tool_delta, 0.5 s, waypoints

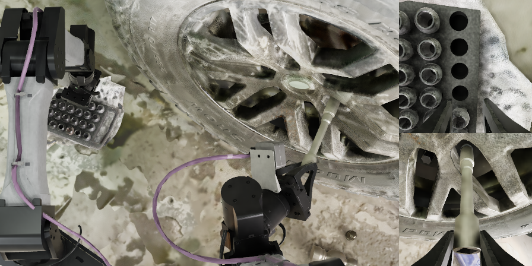R 180 740 217, 67 28 69, 60 -74 -29, 21. L -311 1076 517, -24 97 9, 34 -1 94, 26. Camera 1138, 0 93 36, 100 0 0

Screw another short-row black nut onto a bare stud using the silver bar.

R509492516512502523479 L500500500500500500499
